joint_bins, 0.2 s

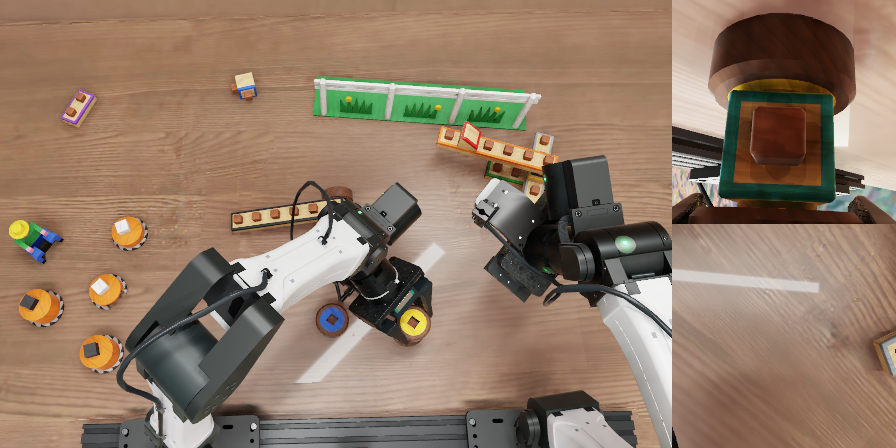R joints 7 65 56 -62 -6 -42, 245 -207 167, 34 11 -93, 73 -65 20, 77. L joints -46 110 67 -44 43 -95, 155 -78 65, -47 -52 -71, 74 -67 0, 51. Camera 20 38 903, 33 -1 -94, -2 -100 0

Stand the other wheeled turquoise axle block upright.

128 128 128 128 128 128 212 128 128 130 126 128 128 27
